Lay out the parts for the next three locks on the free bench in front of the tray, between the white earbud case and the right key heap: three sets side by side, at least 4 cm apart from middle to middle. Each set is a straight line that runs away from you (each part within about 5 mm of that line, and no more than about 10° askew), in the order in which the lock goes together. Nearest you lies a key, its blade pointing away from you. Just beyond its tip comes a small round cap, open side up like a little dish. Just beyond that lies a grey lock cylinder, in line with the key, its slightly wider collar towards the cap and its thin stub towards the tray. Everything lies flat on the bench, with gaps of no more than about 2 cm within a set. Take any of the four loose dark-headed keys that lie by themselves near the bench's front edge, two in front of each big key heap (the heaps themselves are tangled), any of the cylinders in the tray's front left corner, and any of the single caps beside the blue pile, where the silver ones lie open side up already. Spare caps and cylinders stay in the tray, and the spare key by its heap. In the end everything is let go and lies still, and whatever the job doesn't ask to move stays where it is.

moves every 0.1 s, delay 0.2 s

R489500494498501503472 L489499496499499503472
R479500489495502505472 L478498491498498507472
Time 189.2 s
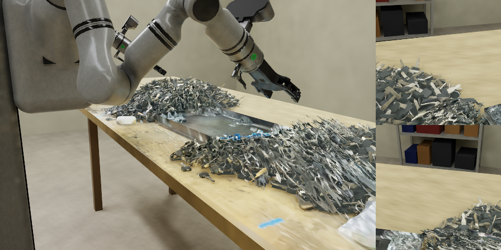C514 R556539453561557555567500426066e467526407 L478540596579559517522498402066e393527549

R465502480490503510482 L463498487498497513482
R455504474487504514500 L454499483497497518500
R447505469482505518500 L444500480495495525500e487471547
R442506467480506522500 L439500478493495529500e493460556
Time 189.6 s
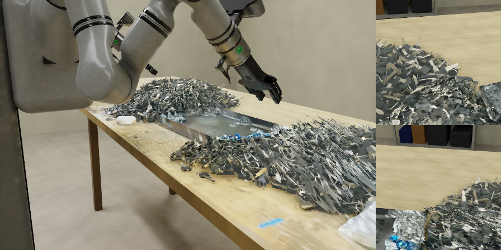C514 R545540448555569547564502423039e469523403 L467540591570569516526496403039e390524554

R442507466479505524500e541447458 L435501480494496532500
R443508466479505525500e533435450 L436502480493495532500
R443511460479505526500 L435504482493496531500
R444512463481505525500 L436506482491496529500
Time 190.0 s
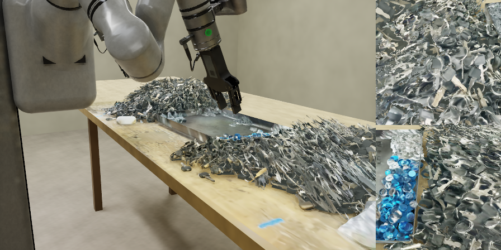C514 R520544437530593523555503416039e483510393 L443542579535593509536495407039e385509573

R449513469486505521500e505475486 L444507482492496524500e485466513
R455512474490504518500e497485487 L451508483493496519500e485478506
R466510480493504513500 L464507487495497513500
R475508486495502508500 L473506490497498509500
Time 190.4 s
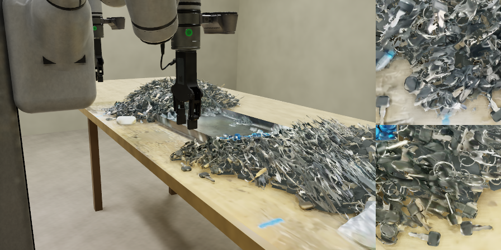C514 R498549423498600499547500412039e488495383 L419545571498600498543499410039e379492583

R487505493498501504500e495493491 L486503495498499504500e489491500
R494502498e497492493 L495501498e491490501
L499499502
hold
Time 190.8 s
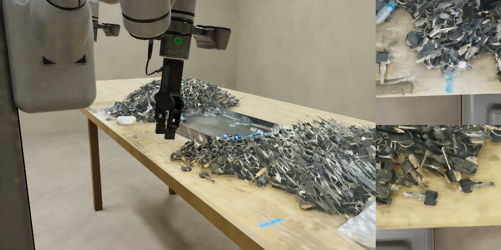C514 R489552419487599494545500411039e486493380 L410547568488599493545500411039e375489582

hold
hold
L508508497501497499500
L517516493502493498500
L531526488502487495500e511507501
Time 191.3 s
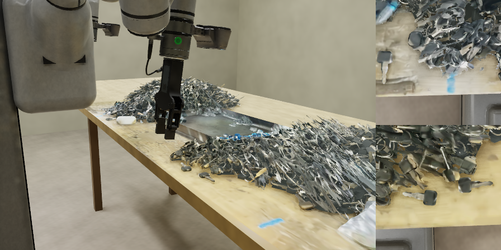C514 R489552418487599494545500411039e486493380 L410547568488599494546500411039e375488583

L539533485503482494500e514510500
L538537486505480494500
L538540486505480493500
L527535488503486495500
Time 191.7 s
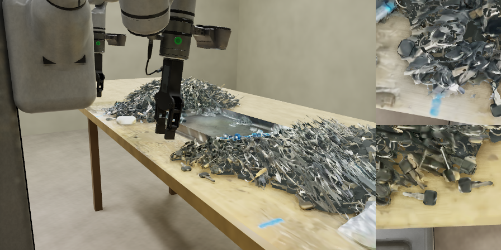C514 R489552418487599494545500411039e486493380 L421559564493600496565501424039e379492582

L517530491501491497500
L507521496501495498500e498510493
L502514498e496504496
L501506500
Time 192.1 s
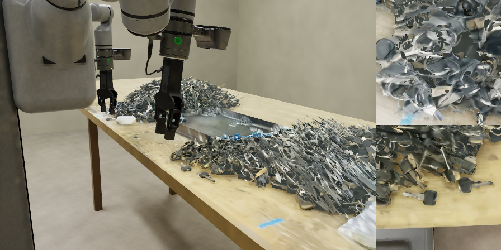C514 R489552418487599494545500411039e486493380 L430572560499600500578501438039e383502578

L501502501
hold
hold
hold
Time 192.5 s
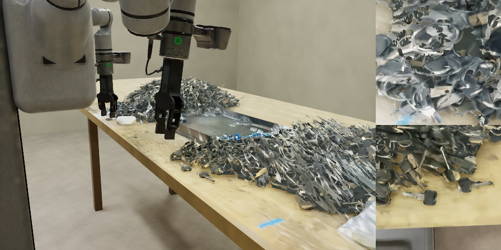C514 R489552418487599494545500411039e486493380 L430575560500600500579500438039e382503577

L501501499
L501503500
L500504500
L500504500
L500504499
L500504499
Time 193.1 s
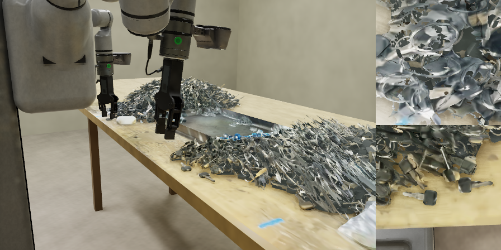C514 R489552418487599494545500411039e486493380 L431576560500600500579500438039e382503577

L499504500
L500504500
L500504500
L500504499
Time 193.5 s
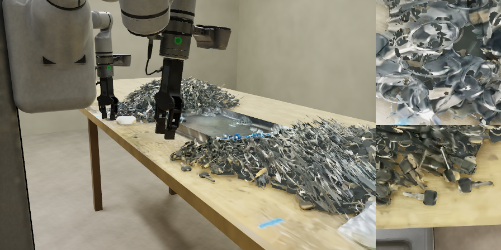C514 R489552418487599494545500411039e486493380 L431577560500600500579500438039e381504576

L499504500
L500504500
L500500500
hold
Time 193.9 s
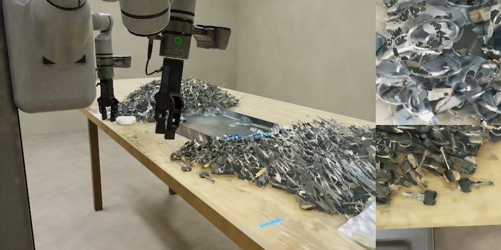C514 R489552418487599494545500411039e486493380 L431578560500600500579500438038e381504576

L500499500
hold
L500500500500500500494
L500500500500500500494
L500500500500500500478
L500500500500500500481
L500500500500500500488
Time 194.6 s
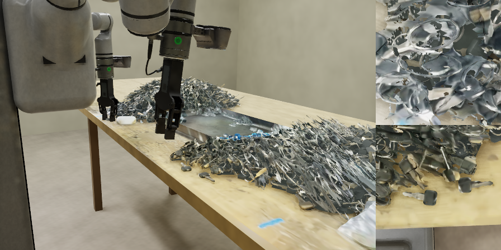C514 R489552418487599494545500411039e486493380 L431578560500600500579500438030e381504576

L500500500500500500494
L500500500500500500494
L500500500500500500494
L500493500500500500504
L500486500
L500475501
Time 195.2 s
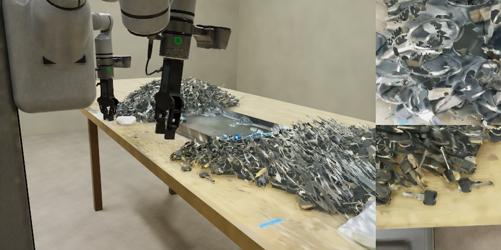C514 R489552418487599494545500411039e486493380 L431578560500600500579500438020e381504576

L500468501
L500479502
L500493502
hold
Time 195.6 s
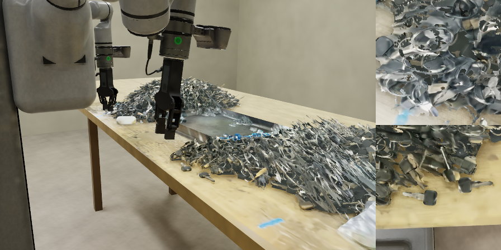C514 R489552418487599494545500411039e486493380 L431568560500600500579500439020e384501579

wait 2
L505496492500502500500
L510493483500503500500
L521495466500507499500
L528497456500510500500e558501498
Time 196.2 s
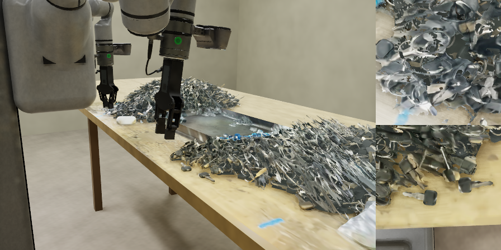C514 R489552418487599494545500411039e486493380 L432566558500600501578500438020e388500580

L537498446499514499500e571499490
L540498443499515499500
L540499438499516499500
L539499437500517499500
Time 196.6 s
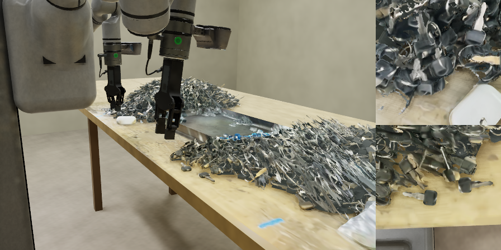C514 R489552418487599494545500411039e486493380 L443566541499600501570501428020e410501576

L537502438499516499500e559490459
L536504439499514500500e550487457
L528514454500511500500
L518525466500509499500
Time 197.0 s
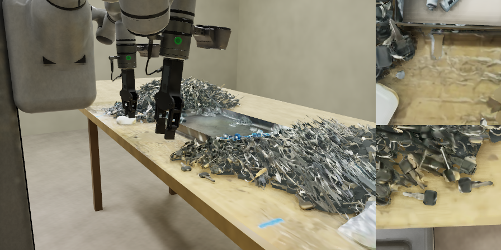C514 R489552418487599494545500411039e486493380 L458566517500600500554500416020e434500562

L508525483500504500500
L503520492
L500513498
L499508499
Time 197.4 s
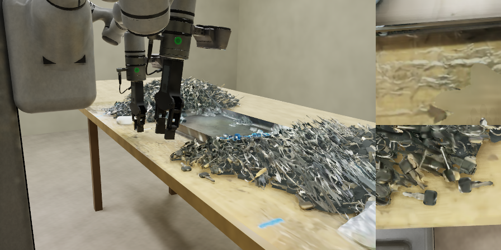C514 R489552418487599494545500411039e486493380 L465574506500600500545500411020e441501552

L499505499
L499504499
L499502499500501500514e502495503
L500501499500501500511e502495503
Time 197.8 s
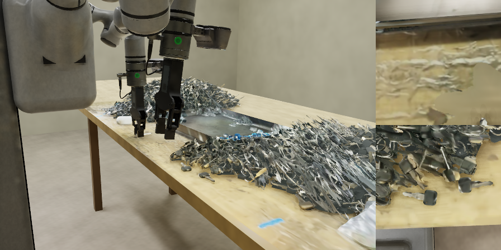C514 R489552418487599494545500411039e486493380 L465577506500600500545500411020e441502552

L501500501500500500508
hold
hold
hold
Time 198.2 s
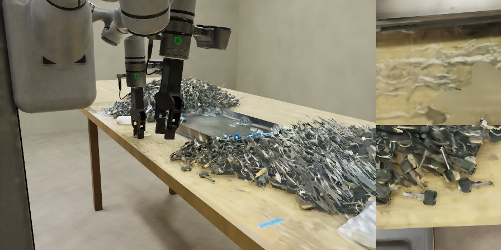C514 R489552418487599494545500411039e486493380 L465578506500600500545500411031e441501553

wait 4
R505506509501488499500 L500489500500501500500
R510513519501477498500 L500479501500502500500
R513517528503466497500e518497516 L496470514500515499500
R515518530504458496500e517492513 L491466529500526499500
R516517526504456496500 L487475548501534500500
R515518525504456497500 L484486558501540500500
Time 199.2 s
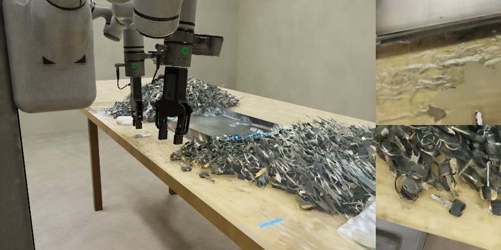C514 R493557426492599492576501435039e490493385 L463569509500600499530499405031e441497557

R512522524505457499500 L483492558501541500500
R511525524505457499500e501504504 L484494555501541500500
R508528517504465500500 L484494551500541500500e455488532
R507528511503472500500 L484494550500540500500e454488527
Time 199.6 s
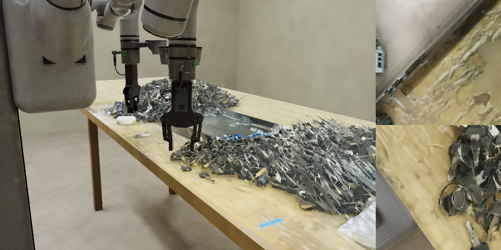C514 R498566436499600496600501496039e493494388 L457563529500600500468500405031e429488574

R503522504502487500500 L483496549501540500500
R500515502 L484495547501541500500
R500508500 L484495547500541500500
R500503500 L485495547500541500500
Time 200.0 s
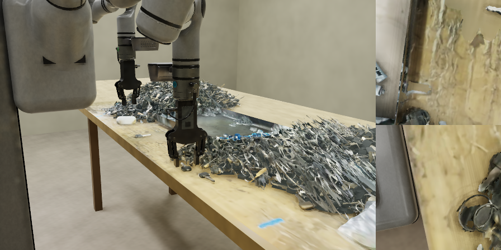C514 R500575439500600500596500528039e492496388 L451561549500600500417500444031e412482585

L484495548501540500500
L484495547501540500500e467489503
L483495548500541500500e470492501
L481495548500541501500
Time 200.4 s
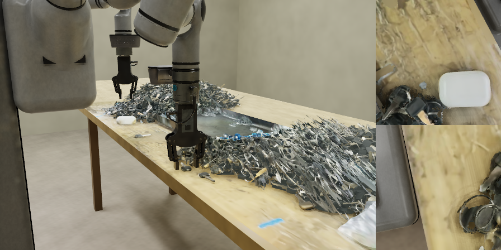C514 R500576439500600500596500528039e491497388 L445559567501600500400501507031e397475589

L481495552501540501500
L482494554501540500500
L482494553500536500500
L483494550500531500500
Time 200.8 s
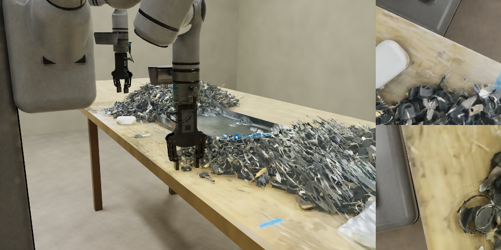C514 R500576439500600500596500528039e491497388 L439557588500600500425500566031e388471589

L488495537500521500500
L491497527500513500500
L496498512500506500500
L500499503
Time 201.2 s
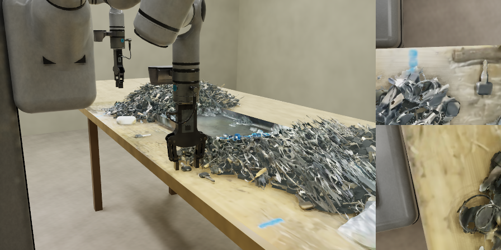C514 R500577439500600500596500528039e491497388 L432555606500600500458500591031e384468588

Le500505500
hold
L500501498
hold
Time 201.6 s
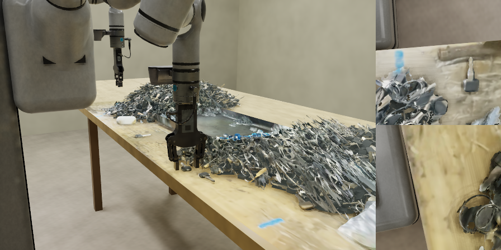C514 R500577439500600500596500528039e491497388 L432554609500600501461499592031e384469588

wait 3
R500501500
R500503500
R500504500
R500504501
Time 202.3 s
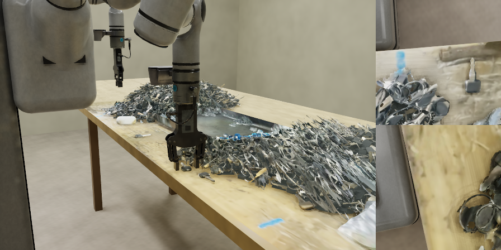C514 R500577439500600500596500528039e491497388 L432555608500600500461500592031e384469588

R500504501
R500504501
R500500500
hold
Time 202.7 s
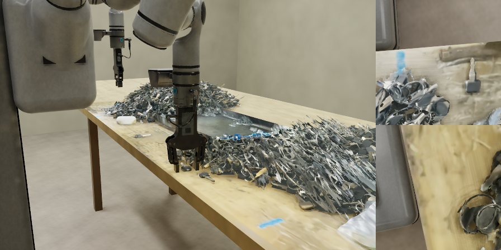C514 R500578439500600500596500528039e491497388 L432555608500600500461500592031e384469588

R500499500
R500498500
hold
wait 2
R500500500500499500493
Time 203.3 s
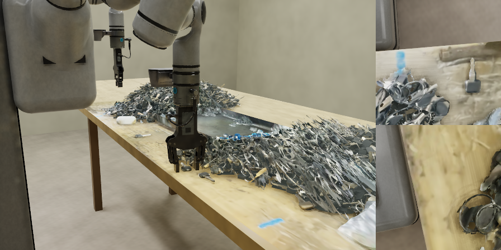C514 R500578439500600500596500528039e491497388 L432555608500600500461500592031e384469588

R500500500500499500493
R500500500500500500478
R500500500500500500481
R500501500500500500488
R500501500500500500494
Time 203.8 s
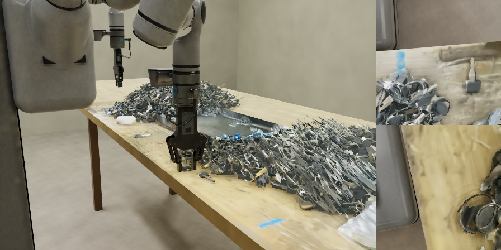C514 R500578439500600500596500528024e491497388 L432555608500600500461500592031e384469588

R500500500500500500494
R500500500500500500494
R500493500500500500504
R500486500
R501475500
R500468499
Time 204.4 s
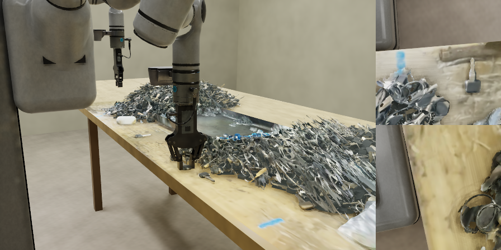C514 R500576439500600500596500528021e492496388 L432555608500600500461500592031e384469588

R501479499
R501493499
hold
hold
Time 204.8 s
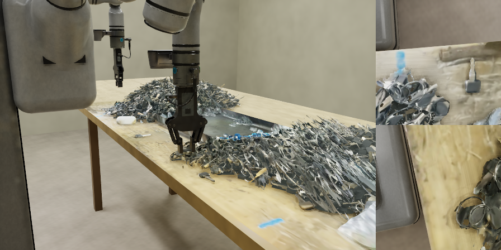C514 R500567440500600500596500528021e494492388 L432555608500600500461500592031e384469588

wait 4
R495497509500505500500
R490494518500509500500
R481495535501516500500
R475497545500524500500
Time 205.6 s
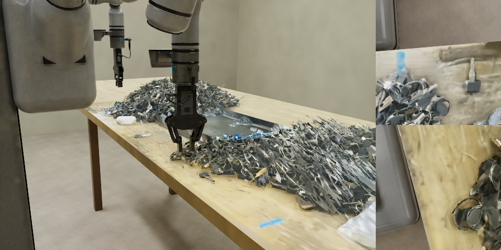C514 R499566441500600500598500522021e496493392 L432555608500600500461500592031e384469588

R470499557501531500500
R467499561501537500500
R465500563501540500500e502511575
R464500562501540500500e496504573
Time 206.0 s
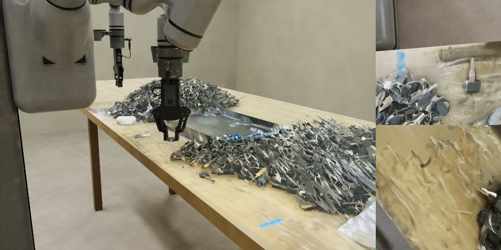C514 R490565459500600499597499477020e501499412 L432555608500600500461500592031e384469588

R466502562501538500500
R466505560501536500500
R472516545501527500500
R479525531501518501500e487502523
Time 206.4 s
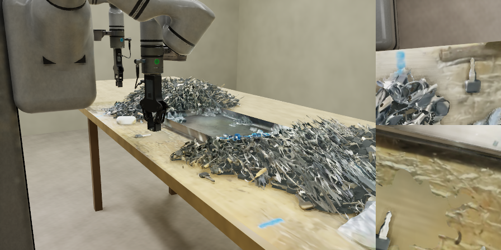C514 R477566483501600500565499424020e499503439 L432555608500600500461500592031e384469588

R489525515500510501500e498498507
R497519506500504500500
R500513501
R499508501
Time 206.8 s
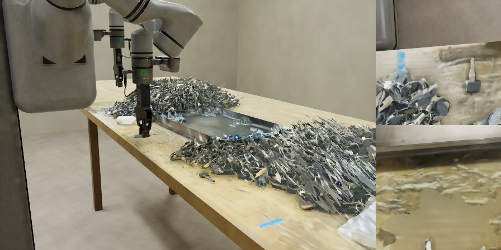C514 R470574494500600500546500411020e494505449 L432555608500600500461500592031e384469588

R499505501e504495499
R500504500e506493499
R501501501500499500514
R501501501500500500511
